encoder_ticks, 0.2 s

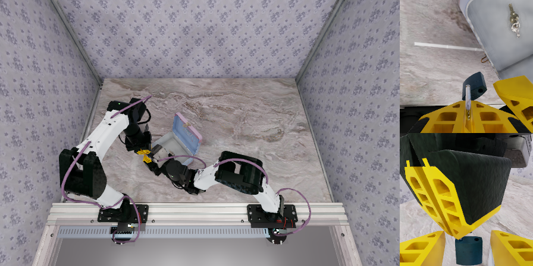R joints 74 121 57 59 25 3, 216 198 124, 65 75 -8, 75 -66 -1, 40. L joints -13 88 72 -81 13 -22, 220 214 136, -16 -18 -97, 18 -97 15, 4. Camera -164 -8 945, 50 0 -86, 0 -100 0
2892,3430,2701,2722,2332,2078,40,1899,3045,2868,1129,2196,1800,4

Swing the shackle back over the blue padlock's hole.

2887,3457,2710,2706,2323,2078,40,1899,3045,2868,1129,2195,1800,0
